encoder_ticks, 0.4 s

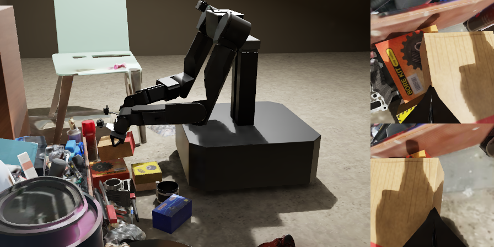R joints -26 -1 37 -65 -36 -33 52, 612 -4 200, 40 24 -88, -3 -96 -27, 0. L joints 26 -12 -25 65 37 2 -61, 623 125 202, 32 -33 -89, -23 -94 27, 0. Torso joints 317. Base. Camera 556 1860 926, -14 -93 -34, -99 14 0
1749,2034,2474,1310,1642,1671,2644,0,2343,1915,1758,2782,2465,2070,1351,0,317,0,0,2048

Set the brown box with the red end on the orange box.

1725,2015,2485,1352,1615,1663,2616,0,2358,1902,1763,2761,2475,2047,1358,0,317,0,0,2048
